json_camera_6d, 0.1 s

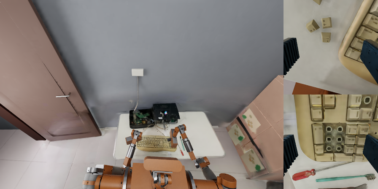R 317 518 1290, 0 70 71, 4 -71 70, 70. L -85 526 1310, -2 65 76, 95 -23 22, 71. Camera 1374, 0 -70 -71
{"right": {"position": [0.317, 0.518, 1.290], "rotation": [-0.999, -0.030, 0.031, 0.044, -0.709, 0.704], "gripper": 0.070}, "left": {"position": [-0.085, 0.526, 1.310], "rotation": [-0.315, -0.727, 0.610, 0.949, -0.227, 0.220], "gripper": 0.071}}

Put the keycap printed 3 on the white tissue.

{"right": {"position": [0.312, 0.524, 1.299], "rotation": [-0.999, -0.031, 0.030, 0.043, -0.712, 0.701], "gripper": 0.070}, "left": {"position": [-0.087, 0.523, 1.310], "rotation": [-0.311, -0.732, 0.606, 0.950, -0.224, 0.216], "gripper": 0.070}}
